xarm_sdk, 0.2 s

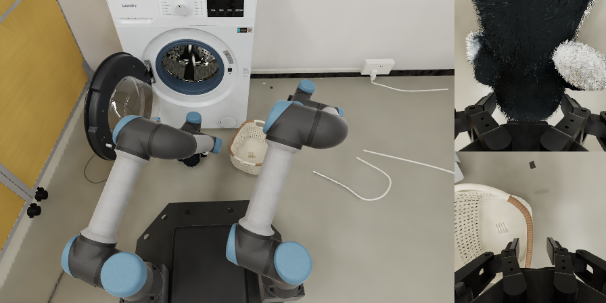R 727 -404 237, -4 19 -98, -38 -91 -16, 38. L 683 103 72, -17 14 -98, 13 -98 -16, 85. Camera -182 -39 1388, 56 -4 -83, -6 -100 0
right.set_servo_cartesian([727.1, -403.8, 236.6, -170.5, 6.1, -21.5])
right.set_gripper_position(382)
left.set_servo_cartesian([682.7, 103.4, 72.3, -170.5, 8.4, 9.1])
left.set_gripper_position(849)

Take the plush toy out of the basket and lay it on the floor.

right.set_servo_cartesian([727.0, -403.7, 236.6, -170.4, 6.0, -21.5])
right.set_gripper_position(381)
left.set_servo_cartesian([686.5, 100.8, 90.1, -170.6, 8.3, 9.1])
left.set_gripper_position(850)
